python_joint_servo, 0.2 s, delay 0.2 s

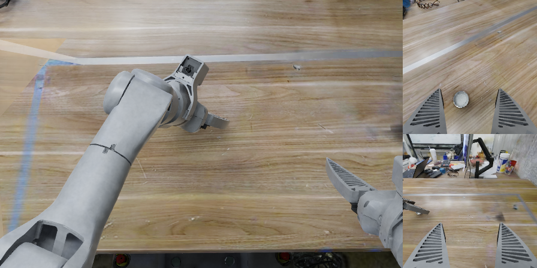R joints -136 0 9 -151 3 -48 5, 373 -272 227, 78 -1 -63, 0 -100 1, 118. L joints 67 -2 23 -75 10 60 -18, 579 8 55, 43 -26 -86, -52 -85 0, 119. Camera 39 12 1002, 46 -1 -89, -1 -100 0
right.servo_j([-2.377, -0.006, 0.149, -2.631, 0.050, -0.839, 0.087])
right.gripper.move(0.118)
left.servo_j([1.174, -0.036, 0.410, -1.306, 0.179, 1.046, -0.306])
left.gripper.move(0.119)

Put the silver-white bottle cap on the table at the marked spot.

left.servo_j([1.175, -0.026, 0.400, -1.306, 0.177, 1.043, -0.310])
left.gripper.move(0.120)
